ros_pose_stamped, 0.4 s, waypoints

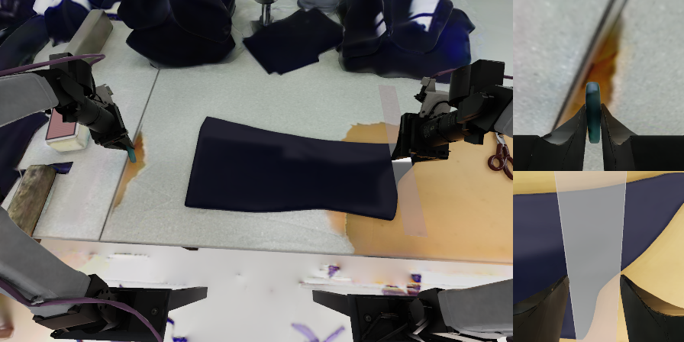R 361 -366 66, 36 -1 -93, -8 -100 -3, 49. L 399 382 41, 28 3 -96, 40 -91 9, 12. Camera 69 1 568, 43 2 -90, 3 -100 -1
right_pose: {position: {x: 0.3614, y: -0.3663, z: 0.0662}, orientation: {x: -0.982, y: 0.044, z: -0.184, w: 0.005}}
right_gripper: {position: 0.0492}
left_pose: {position: {x: 0.3987, y: 0.3816, z: 0.0411}, orientation: {x: 0.967, y: 0.211, z: 0.141, w: 0.016}}
left_gripper: {position: 0.0123}

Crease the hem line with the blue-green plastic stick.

right_pose: {position: {x: 0.3603, y: -0.3104, z: 0.0753}, orientation: {x: -0.977, y: 0.059, z: -0.203, w: -0.010}}
right_gripper: {position: 0.0072}
left_pose: {position: {x: 0.4128, y: 0.3477, z: 0.0683}, orientation: {x: 0.963, y: 0.138, z: 0.224, w: 0.055}}
left_gripper: {position: 0.0000}
